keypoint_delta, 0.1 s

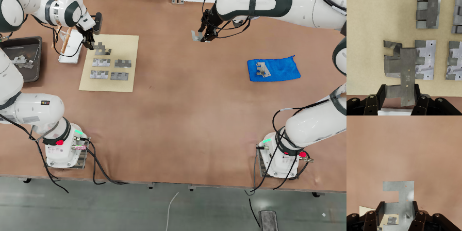R 149 797 730, -36 93 3, 17 9 -98, 51. L -440 975 818, -1 100 -4, 1 -4 -100, 51. Camera 1067, 2 93 37, 100 -2 0

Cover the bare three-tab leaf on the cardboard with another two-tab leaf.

R457497513492497477478489513 L513535517501501522504498483
